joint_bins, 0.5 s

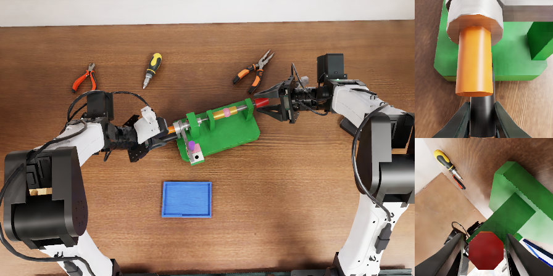R joints -1 125 80 -25 -63 60, 443 -108 84, 17 88 -43, -68 -21 -70, 37. L joints 3 111 58 -23 44 70, 360 153 39, 20 -69 -69, -96 -29 1, 19. Camera 39 34 883, 36 0 -93, -2 -100 -1

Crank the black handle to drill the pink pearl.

128 128 128 128 128 128 101 129 131 134 124 129 129 14
